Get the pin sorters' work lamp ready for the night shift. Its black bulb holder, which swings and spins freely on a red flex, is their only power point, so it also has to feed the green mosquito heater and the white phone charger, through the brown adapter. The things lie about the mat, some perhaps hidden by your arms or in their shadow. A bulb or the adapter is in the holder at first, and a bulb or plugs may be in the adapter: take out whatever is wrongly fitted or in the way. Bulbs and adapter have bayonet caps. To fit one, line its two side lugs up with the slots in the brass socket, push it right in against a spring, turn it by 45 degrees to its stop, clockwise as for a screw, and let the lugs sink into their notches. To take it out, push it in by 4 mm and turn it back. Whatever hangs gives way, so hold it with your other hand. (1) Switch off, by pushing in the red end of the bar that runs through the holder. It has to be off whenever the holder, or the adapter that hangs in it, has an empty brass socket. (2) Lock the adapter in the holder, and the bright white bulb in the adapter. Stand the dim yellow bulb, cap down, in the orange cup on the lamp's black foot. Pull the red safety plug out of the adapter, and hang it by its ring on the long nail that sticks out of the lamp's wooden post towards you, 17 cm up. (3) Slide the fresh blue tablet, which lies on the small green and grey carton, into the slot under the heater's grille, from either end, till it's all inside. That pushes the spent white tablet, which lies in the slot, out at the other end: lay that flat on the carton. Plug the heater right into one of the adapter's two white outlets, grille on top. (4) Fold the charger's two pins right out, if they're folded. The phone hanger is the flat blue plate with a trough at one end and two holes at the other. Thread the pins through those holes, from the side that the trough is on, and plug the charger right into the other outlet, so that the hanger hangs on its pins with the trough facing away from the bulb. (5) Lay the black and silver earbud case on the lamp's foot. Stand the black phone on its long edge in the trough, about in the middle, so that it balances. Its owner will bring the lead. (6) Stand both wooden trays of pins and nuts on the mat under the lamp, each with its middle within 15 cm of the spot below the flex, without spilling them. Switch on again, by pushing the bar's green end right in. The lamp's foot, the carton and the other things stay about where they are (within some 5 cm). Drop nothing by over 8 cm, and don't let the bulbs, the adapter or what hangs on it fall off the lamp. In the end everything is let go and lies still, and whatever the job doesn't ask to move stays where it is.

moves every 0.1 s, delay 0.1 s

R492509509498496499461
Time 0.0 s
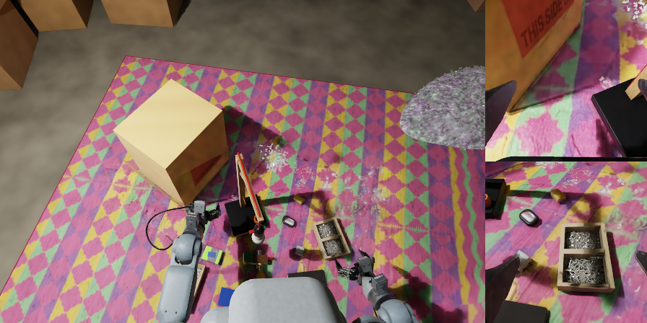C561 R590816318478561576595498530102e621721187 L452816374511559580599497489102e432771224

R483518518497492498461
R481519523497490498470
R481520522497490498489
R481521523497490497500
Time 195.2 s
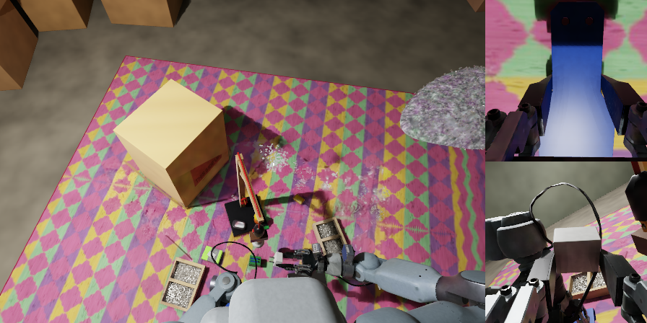C561 R518782305400504509510543590038e642711264 L490853280516599495482498402042e420765216

R491497501 L501478510498497490490
L506476507494495485490
L503472513494494483490e481492508
L502473514494494484490e475490512
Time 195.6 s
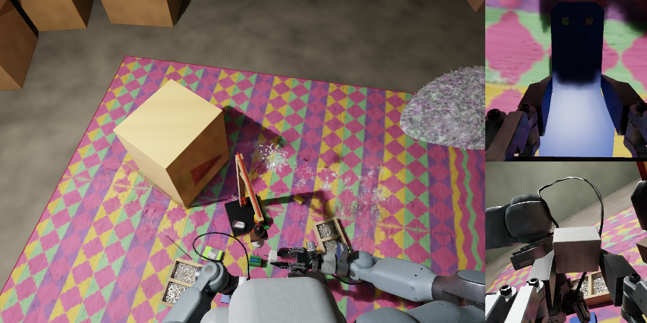C561 R515781306400503509509542590038e642714265 L493843282536593489487493401042e417764216

L500474515495495485490
L503473514495495483490
Re500504494 L502474513494494483490e481491510
Re500504494 L502475512493494484490e476488513
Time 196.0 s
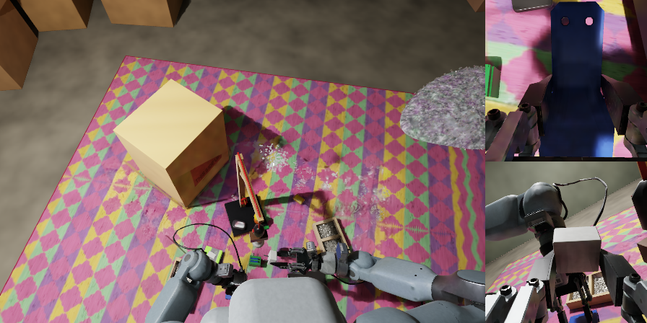C561 R515781306400503508509542590038e641714265 L496831287559579484491487401042e412761220

L500476512494495485490
L504475512494495484490
L504475512493494484490e488493510
L505474512493494483490e483491513
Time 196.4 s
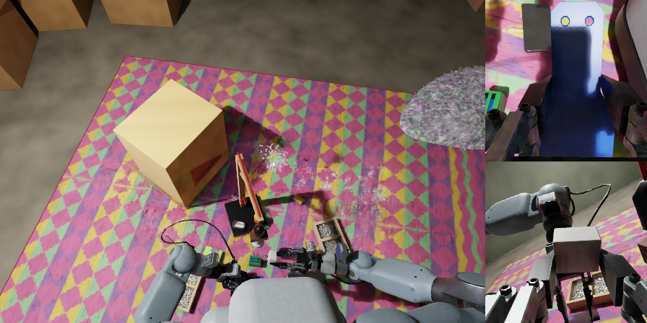C561 R514781306400503509509542590038e641715264 L499819292578560482494478403042e407759223

L501477511494495484490
L505477510493495483490
L505475511493495483490e494497509
Re500504495 L505475512493495483490e489494512
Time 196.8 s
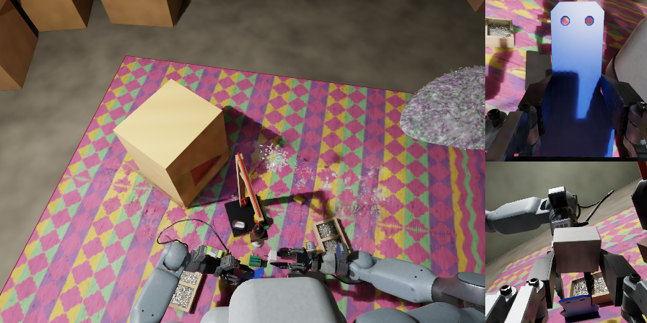C561 R515781306400503509509542590038e642715263 L502807296592536484495470405042e405758226

Re500504494 L503480509494496486490
L504483506494496488490
L504484506495497490490e494496507
L502492503497498494490e487491510
